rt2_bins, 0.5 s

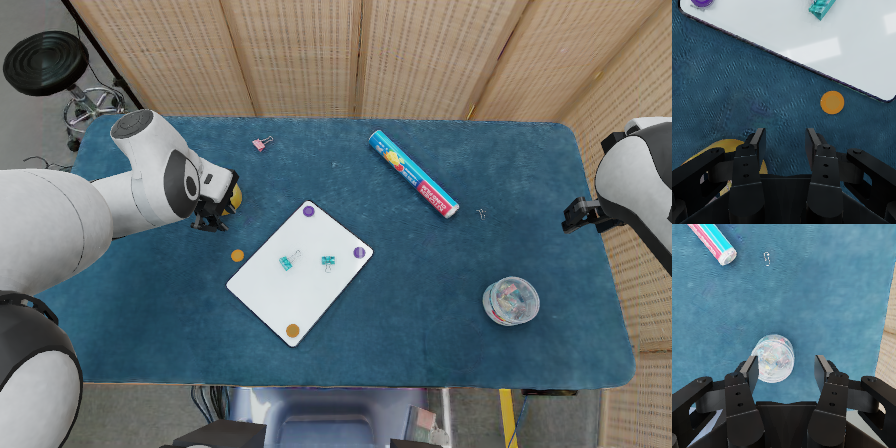R 513 -402 291, 0 0 -100, 13 -99 0, 50. L 542 291 83, -5 -17 -98, -98 20 1, 36. Camera 245 5 861, 37 3 -93, 10 -99 1

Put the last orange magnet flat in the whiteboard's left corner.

0 128 128 128 128 128 128 104 101 116 111 144 124 89 146
